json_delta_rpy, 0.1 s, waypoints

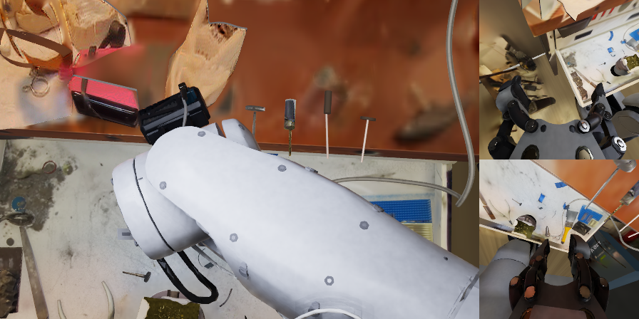R 387 -105 321, 8 -2 -100, 48 -87 5, 36. L 252 442 358, 74 -31 -60, -38 -92 0, 121. Camera 305 -179 998, 20 11 -97, 9 -99 -9

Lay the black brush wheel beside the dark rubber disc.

{"right": {"position": {"x": -22.3, "y": 33.0, "z": -31.8}, "rotation": {"roll": -1.6, "pitch": 2.7, "yaw": 8.3}}}
